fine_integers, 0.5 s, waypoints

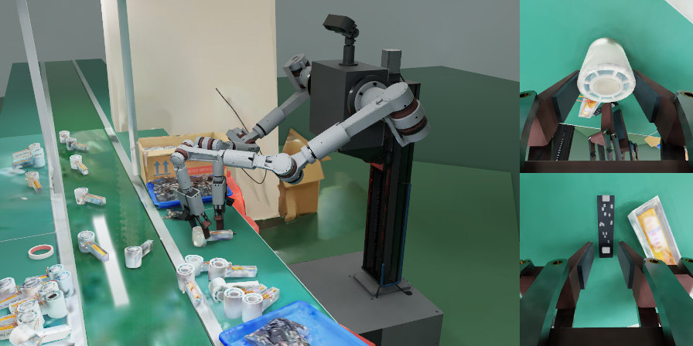R 481 -25 23, 0 0 -100, 40 92 0, 29. L 568 36 46, -25 -19 -95, 46 -88 5, 54. Camera 942 1677 880, -32 -88 -34, -94 34 0
48143,-2495,2271,-6371,-30735,-46,2947,56787,3580,4627,28978,7004,-4471,5447

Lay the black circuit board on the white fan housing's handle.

48142,-2477,1743,-6338,-30721,-23,2966,56777,3511,4620,28986,6948,-4459,4951
